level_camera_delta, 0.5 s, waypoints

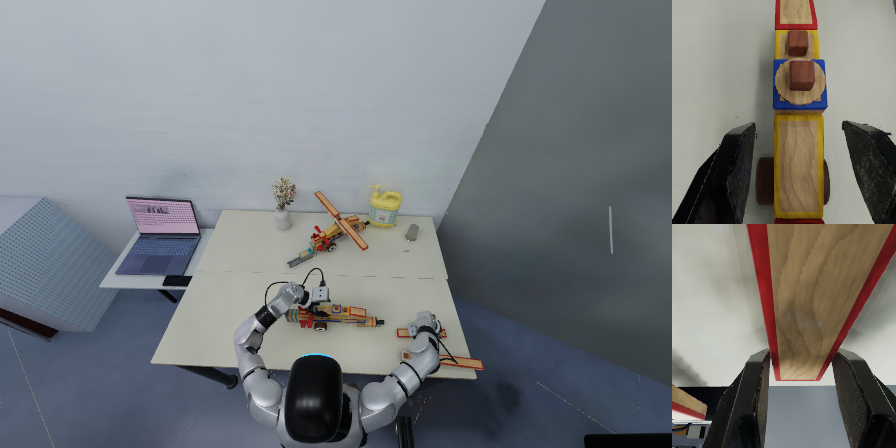R 397 1049 321, 50 86 0, 0 0 100, 31. L -36 914 369, 71 70 -3, -4 -1 -100, 51. Camera 1066, 0 76 65, 100 1 0

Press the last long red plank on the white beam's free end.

R490466493499499500469 L500501499500500500501
